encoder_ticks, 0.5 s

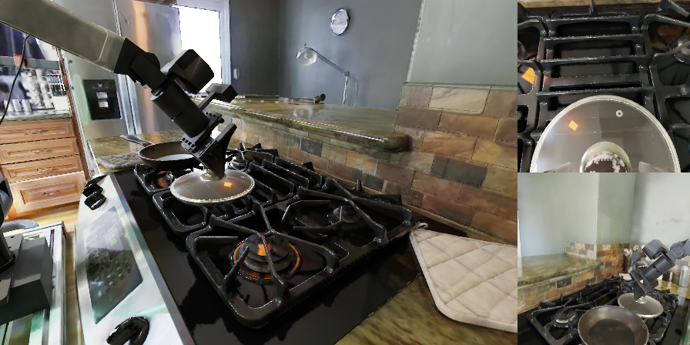R joints -3 92 66 -23 0 0, 400 -17 102, 65 -3 -76, -4 -100 0, 74. Camera 167 -536 307, 53 77 -36, 82 -57 1
2019,3095,2796,1784,2046,2049,74

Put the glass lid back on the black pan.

2017,3095,2796,1787,2046,2049,34
